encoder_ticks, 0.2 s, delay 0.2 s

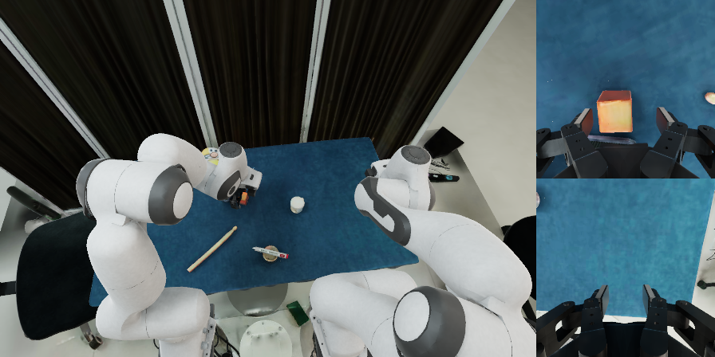R joints 0 -34 -32 -166 -24 133 -64, 286 -400 193, 0 0 -100, 15 -99 0, 39. L joints -2 20 -19 -140 16 158 30, 444 57 45, 0 -1 -100, -94 34 0, 71. Camera -112 -14 1137, 50 -3 -86, -8 -100 0
2046,1656,1683,161,1774,3558,1323,39,2030,2274,1830,458,2229,3845,2391,71

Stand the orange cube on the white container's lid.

2046,1656,1683,161,1774,3558,1323,40,2024,2308,1836,490,2274,3841,2344,32
